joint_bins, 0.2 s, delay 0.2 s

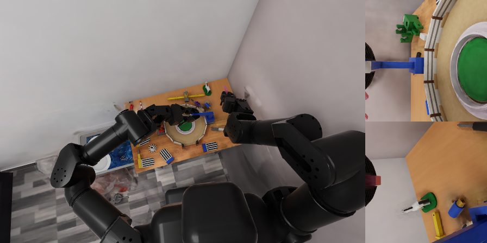R joints 19 -177 -10 -139 -16 37 6, 514 -206 156, 77 -8 -63, 21 97 14, 12. L joints -82 48 -77 -113 -111 -34 28, 435 -46 147, 6 -86 -50, 100 7 1, 12. Camera 163 52 908, 31 -4 -95, -15 -99 -1

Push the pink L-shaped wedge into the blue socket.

128 128 128 128 128 128 128 0 128 128 128 128 128 128 128 0
